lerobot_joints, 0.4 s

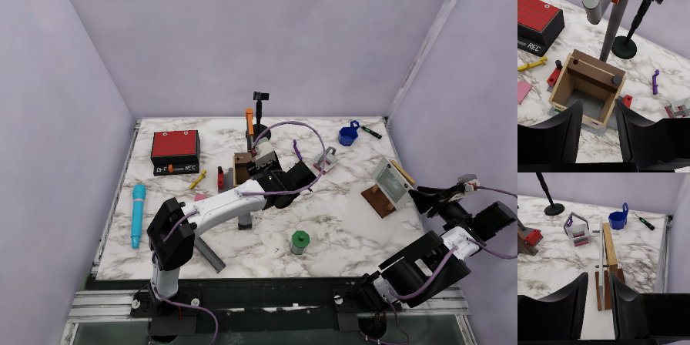R joints -63 75 41 4 -85 -26, 272 -460 213, 92 38 -5, 38 -92 -6, 27. L joints -59 108 95 -47 -70 -71, 351 18 227, 89 34 -29, 40 -89 20, 40. Camera -158 45 954, 56 -2 -83, -2 -100 2
{"right_j1.pos": -63.0, "right_j2.pos": 74.6, "right_j3.pos": 40.7, "right_j4.pos": 4.0, "right_j5.pos": -84.6, "right_j6.pos": -25.8, "right_grip.pos": 31, "left_j1.pos": -58.7, "left_j2.pos": 108.4, "left_j3.pos": 95.0, "left_j4.pos": -46.6, "left_j5.pos": -69.7, "left_j6.pos": -70.8, "left_grip.pos": 45}

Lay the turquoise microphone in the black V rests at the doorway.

{"right_j1.pos": -62.6, "right_j2.pos": 70.6, "right_j3.pos": 48.2, "right_j4.pos": -16.8, "right_j5.pos": -84.6, "right_j6.pos": -31.6, "right_grip.pos": 32, "left_j1.pos": -57.1, "left_j2.pos": 91.4, "left_j3.pos": 74.4, "left_j4.pos": -38.1, "left_j5.pos": -61.8, "left_j6.pos": -61.7, "left_grip.pos": 48}
